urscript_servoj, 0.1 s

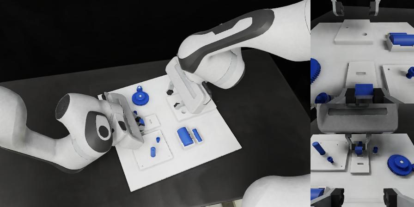R joints -54 35 55 -134 11 147 -67, 491 -154 94, -10 56 -82, 98 17 0, 49. L joints 38 58 -54 -140 3 189 125, 455 -29 40, 12 -69 -71, -98 -18 0, 19. Camera -8 16 796, 57 -12 -81, -21 -98 0
servoj([-0.9402, 0.6114, 0.9601, -2.3411, 0.1918, 2.5723, -1.1733]) # right
rq_move(94) # right
servoj([0.6555, 1.0200, -0.9495, -2.4382, 0.0561, 3.3001, 2.1901]) # left
rq_move(191) # left

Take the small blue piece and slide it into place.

rq_move(90) # right
servoj([0.6249, 1.0346, -0.9312, -2.4100, 0.0552, 3.3044, 2.1922]) # left
rq_move(255) # left
